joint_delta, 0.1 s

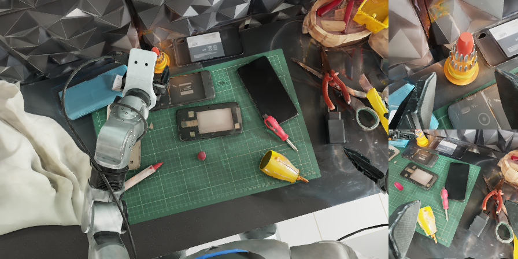R joints 38 -61 -96 -35 66 82 57, 161 -283 237, 74 32 -59, 36 -93 -6, 82. L joints -53 18 -20 10 -35 62 6, 421 19 61, 71 -38 -60, -47 -88 0, 53. Camera 145 5 822, 16 -5 -99, -27 -96 0

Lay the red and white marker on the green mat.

L530557501449493500451501
